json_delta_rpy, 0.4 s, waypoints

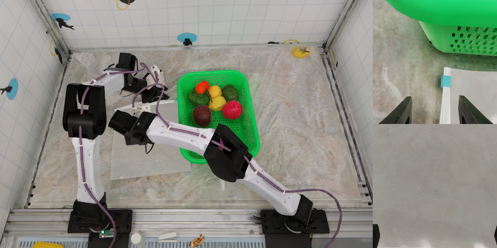R 306 173 51, 52 8 -85, 16 -99 1, 96. L 473 115 54, 16 -78 -61, -98 -17 -3, 35. Camera -177 -10 947, 50 4 -87, 1 -100 -4

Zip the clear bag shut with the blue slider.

{"right": {"position": {"x": -0.1, "y": -1.1, "z": -4.8}, "rotation": {"roll": -1.0, "pitch": 0.4, "yaw": -0.5}}, "left": {"position": {"x": -7.3, "y": -5.8, "z": -2.4}, "rotation": {"roll": -1.4, "pitch": 2.0, "yaw": -1.5}, "grip": 0.35}}
